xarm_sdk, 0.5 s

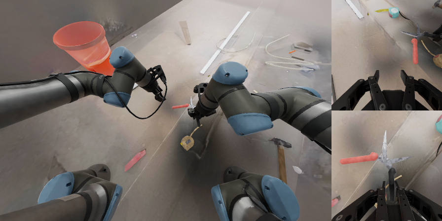R 320 -166 122, 0 0 -100, 5 -100 0, 27. L 456 29 134, 13 -44 -89, -95 -32 2, 65. Camera 123 1 620, 43 1 -90, 1 -100 -1
right.set_servo_cartesian([319.7, -166.3, 122.0, -179.9, 0.2, 2.8])
right.set_gripper_position(258)
left.set_servo_cartesian([456.3, 29.3, 134.4, 178.7, -27.2, -70.5])
left.set_gripper_position(631)

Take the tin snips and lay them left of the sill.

right.set_servo_cartesian([319.5, -166.4, 122.1, -179.9, 0.1, 2.9])
right.set_gripper_position(0)
left.set_servo_cartesian([374.3, -23.6, 166.6, 179.6, -35.0, -79.9])
